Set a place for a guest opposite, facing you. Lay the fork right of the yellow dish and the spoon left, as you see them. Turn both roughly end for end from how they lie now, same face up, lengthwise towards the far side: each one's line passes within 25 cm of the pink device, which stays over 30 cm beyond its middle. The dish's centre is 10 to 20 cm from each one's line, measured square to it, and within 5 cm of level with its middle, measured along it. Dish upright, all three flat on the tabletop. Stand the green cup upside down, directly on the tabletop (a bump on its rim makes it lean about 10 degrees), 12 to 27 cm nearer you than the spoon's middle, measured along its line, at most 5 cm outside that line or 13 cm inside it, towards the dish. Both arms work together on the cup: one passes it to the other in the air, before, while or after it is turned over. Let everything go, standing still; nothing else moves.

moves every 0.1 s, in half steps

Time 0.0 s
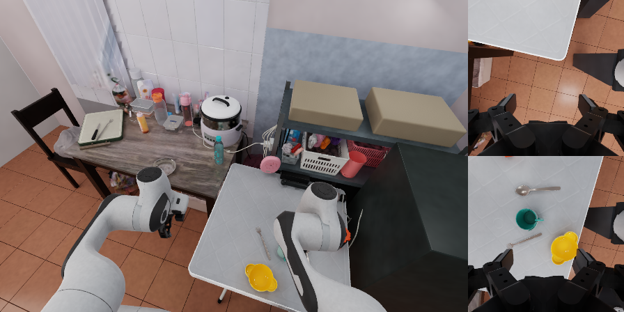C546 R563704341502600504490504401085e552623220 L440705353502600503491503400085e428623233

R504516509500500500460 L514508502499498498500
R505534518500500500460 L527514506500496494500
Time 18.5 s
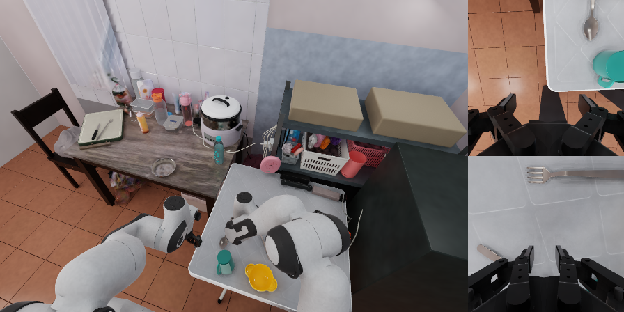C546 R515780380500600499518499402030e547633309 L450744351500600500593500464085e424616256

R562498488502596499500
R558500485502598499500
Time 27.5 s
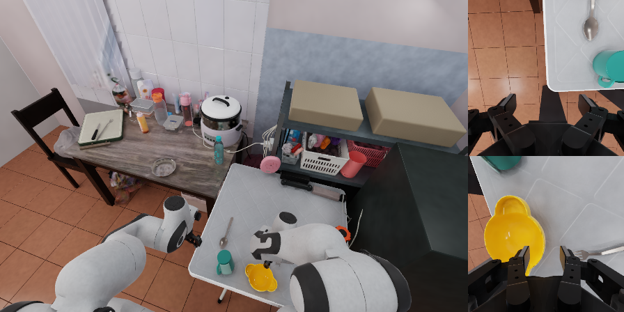C546 R544771339489598483553520582042e556618279 L450744351500600500593500464085e424616256

R496546491500506500500
R496552491500508500500
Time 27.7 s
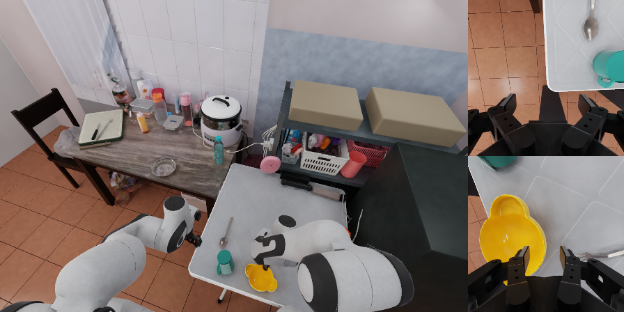C546 R544774338489598483555520581042e559619283 L450744351500600500593500464085e424616256

R498540493
R497528495
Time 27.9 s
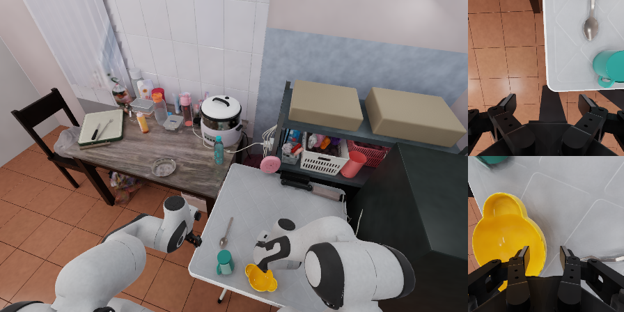C546 R544780337488598483557520580042e565621289 L450744351500600500593500464085e424616256

R500512500500502500460
R498506499500502500460
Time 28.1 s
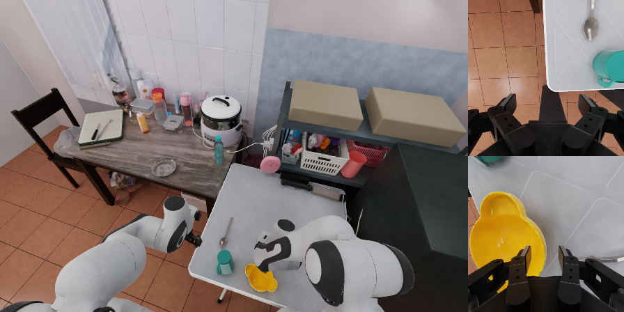C546 R544780337489598483557520580038e566622289 L450744351500600500593500464085e424616256

R498502501502500501462
R499500502502500501470
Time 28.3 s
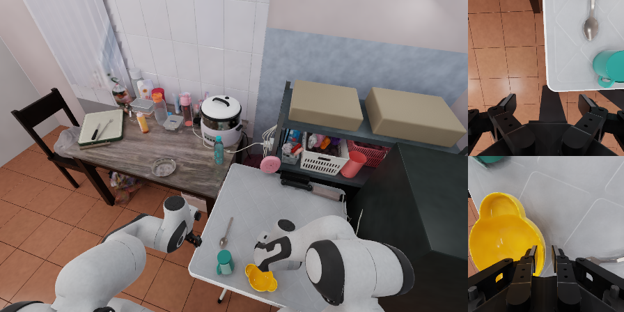C546 R543781337488598484557520580016e566622290 L450744351500600500593500464085e424616256

R498500499500500500479
R501500498500500500488
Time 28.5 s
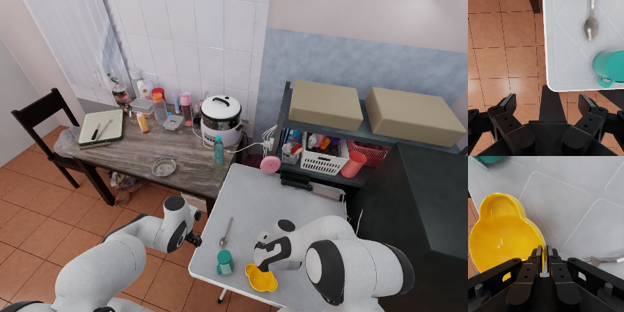C546 R543781337488598484557520580006e566622290 L450744351500600500593500464085e424616256

R500500500500500500494
R500500500500500500494
R500500500500500500494
R499482502
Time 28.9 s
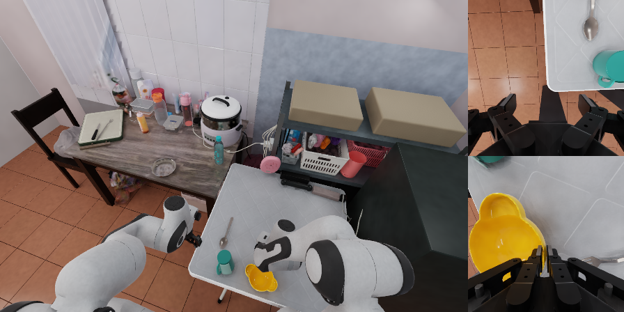C546 R543780337488598484557520580006e565621289 L450744351500600500593500464085e424616256

R499464502
R501436534501524498494
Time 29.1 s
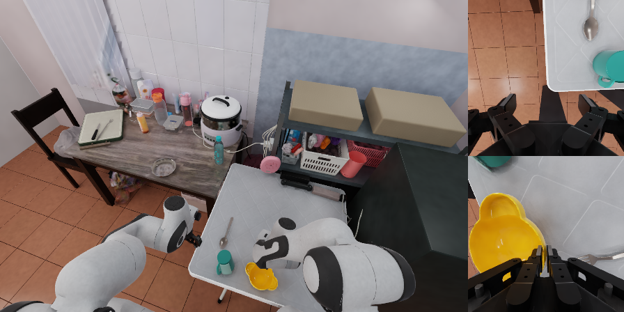C546 R544776339488598485560519577006e561619284 L450744351500600500593500464085e424616256

R498424566501546498494
R493446612502560501494
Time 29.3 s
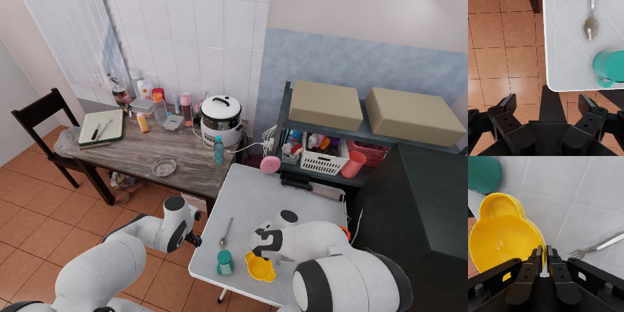C546 R543768347487598489575518564006e557618281 L450744351500600500593500464085e424616256

R495478634499568502494
R499526635499568504494
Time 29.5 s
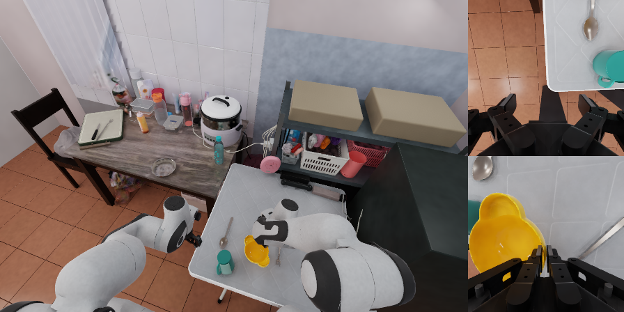C546 R543766358484598492586518548006e562619284 L450744351500600500593500464085e424616256

R501546627497566503494
R496554578498542499494
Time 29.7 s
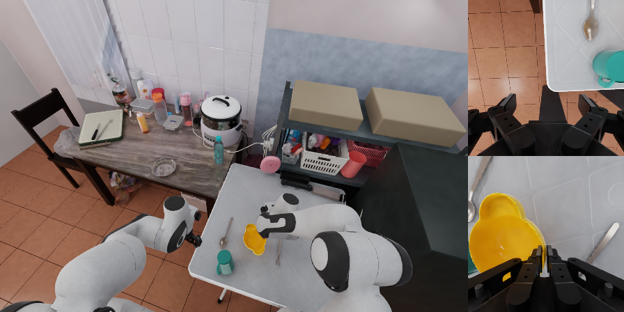C546 R543771371480598495595520524006e571626296 L450744351500600500593500464085e424616256

R495556538498520499494
R501546504500508500494
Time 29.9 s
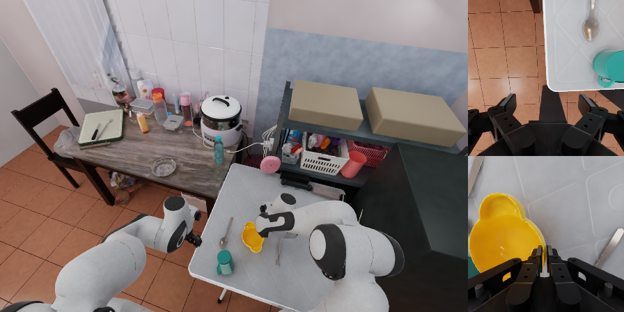C546 R543777375480598496596521516006e573631303 L450744351500600500593500464085e424616256

R503534505
R501516502501500498532
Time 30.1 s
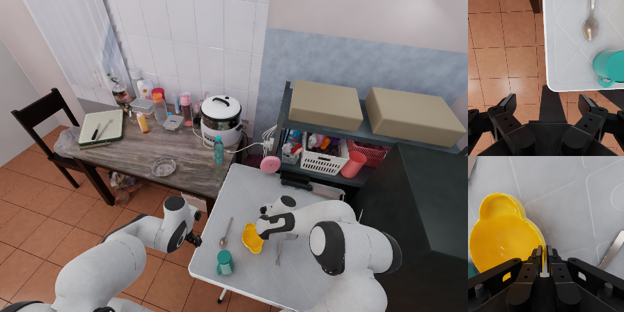C546 R543780375480598497597521516007e574632305 L450744351500600500593500464085e424616256

R501506502501500498532
R501502502501500498530
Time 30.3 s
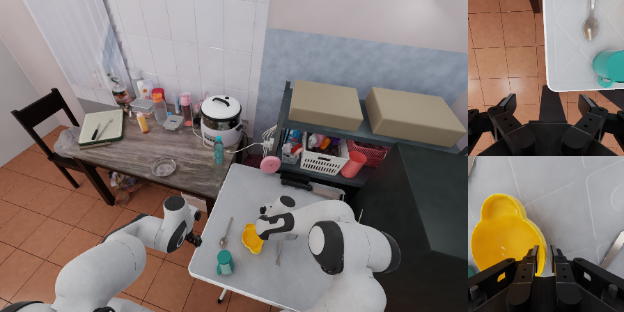C546 R543780376480598497597520516021e574633305 L450744351500600500593500464085e424616256

R502502501500500500522
R502502501500500500513
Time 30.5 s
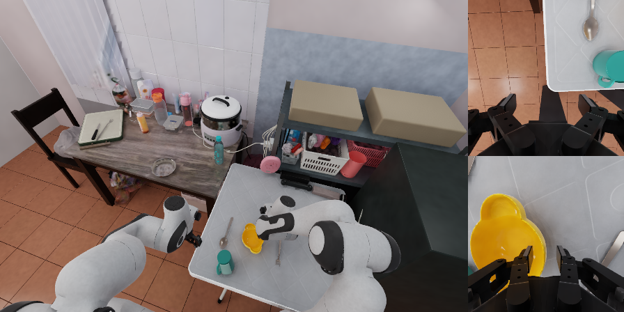C546 R543780376480598497597520516036e574633305 L450744351500600500593500464085e424616256

R500502500500500500505
hold
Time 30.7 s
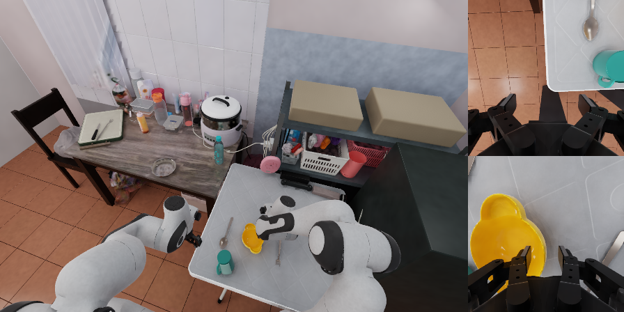C546 R543781376480598497597520516038e574633305 L450744351500600500593500464085e424616256

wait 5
R504484501
R506470502
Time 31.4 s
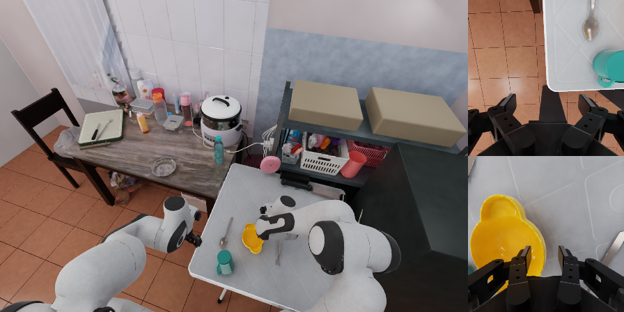C546 R543779376480598497597520516038e574632304 L450744351500600500593500464085e424616256

R520438489499500498500
R529418477499500496500
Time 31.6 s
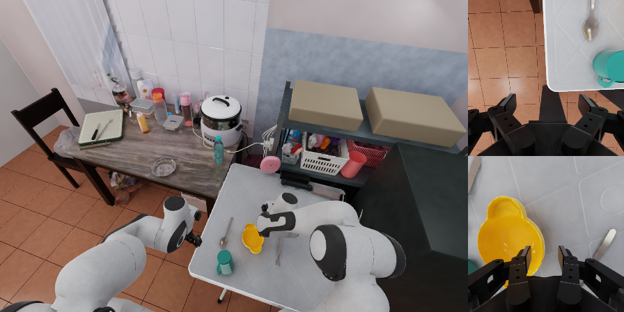C546 R546773376481598497597519516038e572628299 L450744351500600500593500464085e424616256

R550408450501500490540
R560412428502500486540
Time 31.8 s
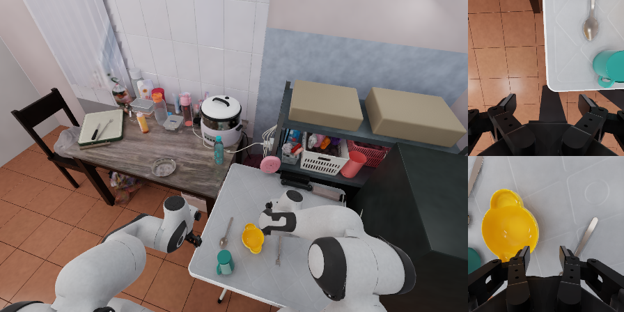C546 R549765373484599498597516516041e568623291 L450744351500600500593500464085e424616256

R567420411501500484540
R567422413502500484536
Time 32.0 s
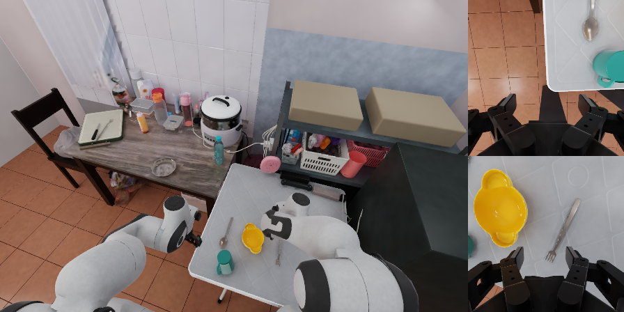C546 R559755362492600499598508516062e553617275 L450744351500600500593500464085e424616256

R557432425502500486527
R553444432501500488519
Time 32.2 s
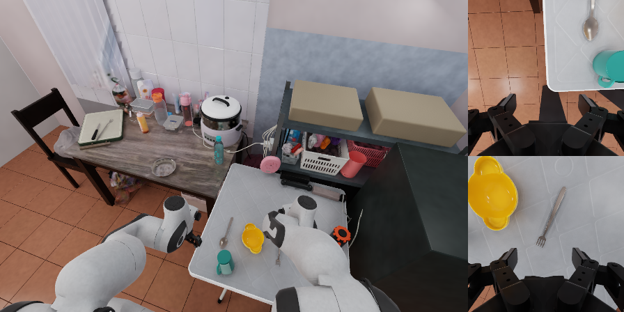C546 R565748355498600500599502516078e542616263 L450744351500600500593500464085e424616256

R535464452500500494511
R522476467
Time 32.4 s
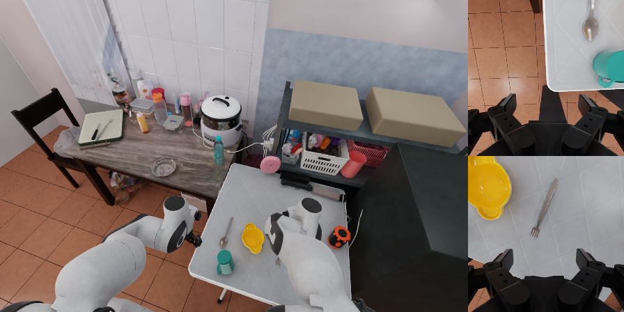C546 R568745351500600500599500516085e537616258 L450744351500600500593500464085e424616256

R508492486
R502498492
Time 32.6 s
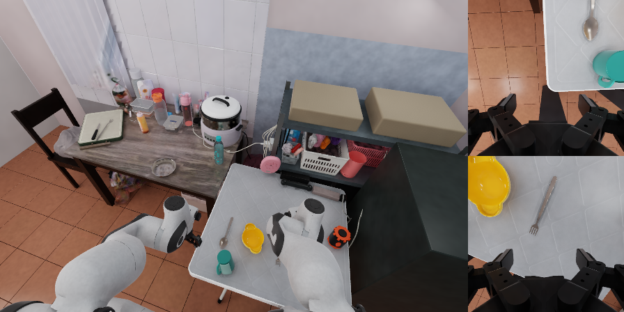C546 R569743349500600500599500516085e536617256 L450744351500600500593500464085e424616256

R497502497
hold
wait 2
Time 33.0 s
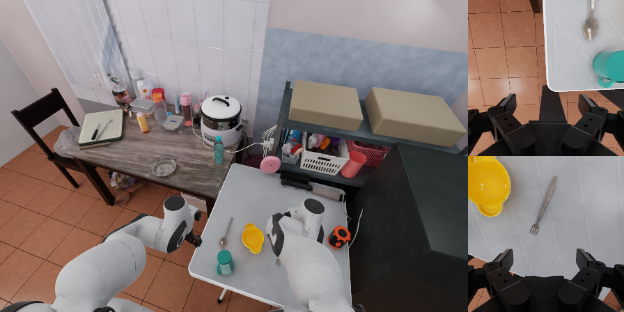C546 R569743349500600500599500516085e536617256 L450744351500600500593500464085e424616256

hold
hold
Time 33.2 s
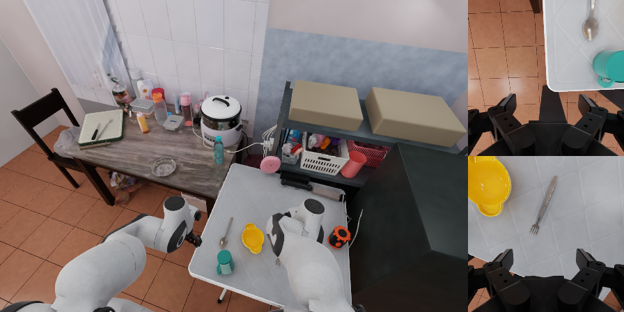C546 R569744349500600500599500516085e536617256 L450744351500600500593500464085e424616256

hold
hold
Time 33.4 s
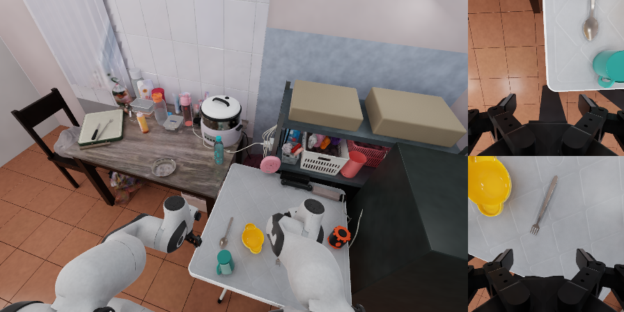C546 R569744349500600500599500516085e536617256 L450744351500600500593500464085e424616256

hold
hold
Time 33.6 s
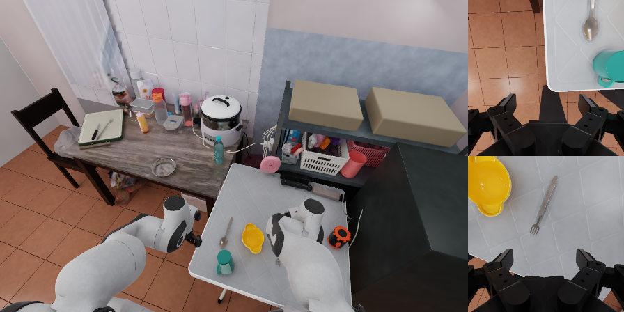C546 R569744349500600500599500516085e536617256 L450744351500600500593500464085e424616256

hold
hold
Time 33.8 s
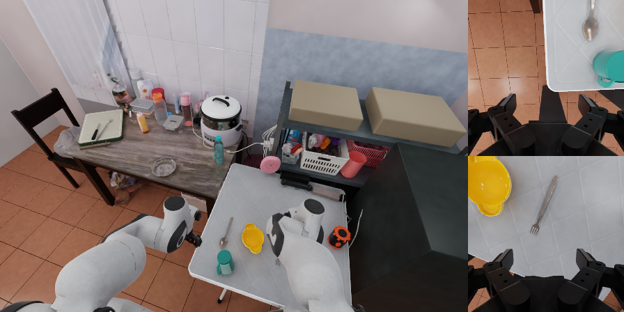C546 R569744349500600500599500516085e536617255 L450744351500600500593500464085e424616256

hold
hold
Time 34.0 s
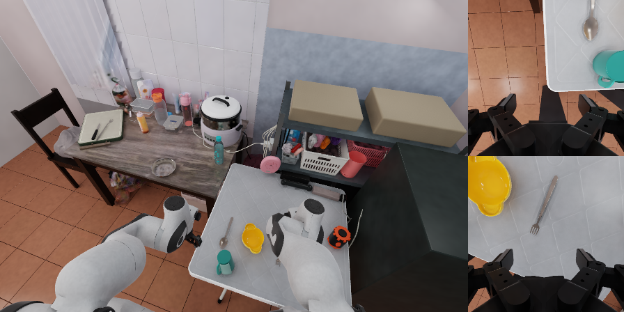C546 R569744349500600500599500516085e536617255 L450744351500600500593500464085e424616256

hold
hold
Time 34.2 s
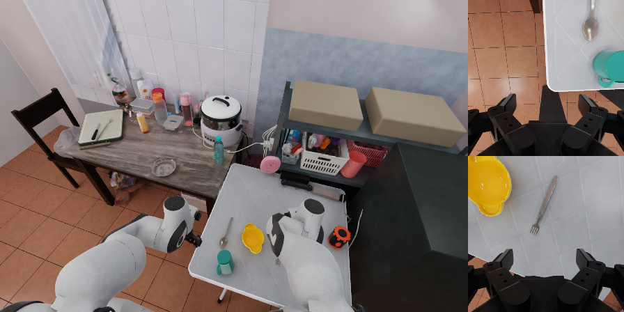C546 R569744349500600500599500516085e536617255 L450744351500600500593500464085e424616256

done
